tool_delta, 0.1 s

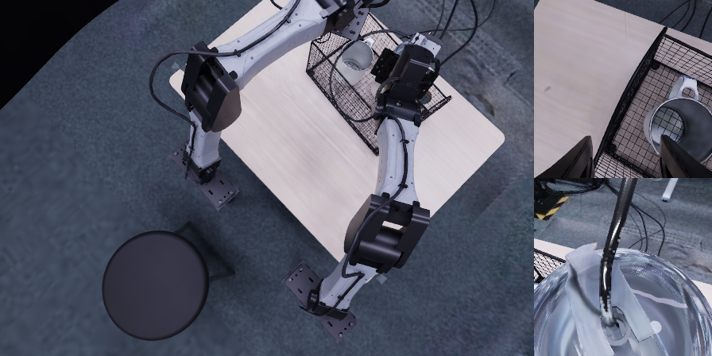R 338 743 411, 41 54 74, 87 0 -49, 87. L 169 687 492, 22 82 53, 92 1 -39, 41. Camera 913, 0 99 17, 100 0 0

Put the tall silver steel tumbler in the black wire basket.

R479502504500497499459 L500500500500500500501
